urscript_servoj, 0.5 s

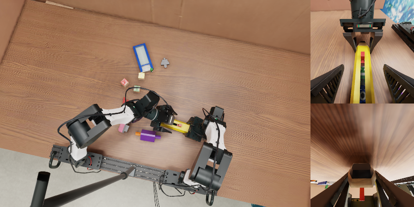R joints -10 97 43 -42 -30 84, 240 -210 23, 5 50 -86, -99 11 1, 50. L joints -42 114 54 14 43 35, 247 -133 60, -9 -85 -52, -99 10 1, 85. Camera 55 -100 1172, 23 5 -97, 21 -98 0
servoj([-0.1798, 1.6936, 0.7499, -0.7344, -0.5299, 1.4711]) # right
rq_move(125) # right
servoj([-0.7379, 1.9929, 0.9409, 0.2456, 0.7497, 0.6130]) # left
rq_move(34) # left

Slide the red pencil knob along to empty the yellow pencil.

rq_move(143) # right
servoj([-0.7467, 1.9984, 0.9694, 0.2476, 0.7577, 0.5929]) # left
rq_move(32) # left
